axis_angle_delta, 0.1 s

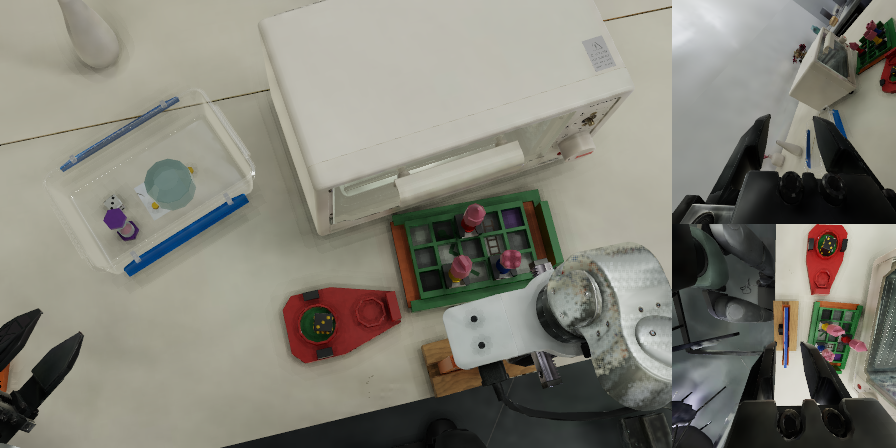R 180 -151 153, -5 24 -97, 100 5 -4, 23. L 259 225 207, 61 -79 5, -33 -31 -89, 43. Camera 142 16 819, 25 -5 -97, -21 -98 0

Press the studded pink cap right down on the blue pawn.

right position: 0.2 -0.1 0.1; rotation: -0.15 -0.34 -0.93 0.5; gripper: 2.4
left rotation: 0.91 0.42 -0.02 0.1; gripper: 4.4
